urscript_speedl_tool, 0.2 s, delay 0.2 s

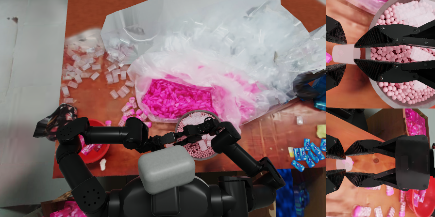R 53 1216 193, -68 71 -19, -26 1 97, 17. L 25 1252 184, 45 88 13, 27 1 -96, 34. Camera 1373, 0 95 30, 100 0 0

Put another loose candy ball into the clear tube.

speedl(in_tool([-0.011, 0.004, -0.065, 0.00, 0.00, 0.02]), a=5) # right
rq_move(210) # right
speedl(in_tool([0.000, 0.000, 0.000, 0.00, 0.00, 0.00]), a=5) # left
rq_move(255) # left
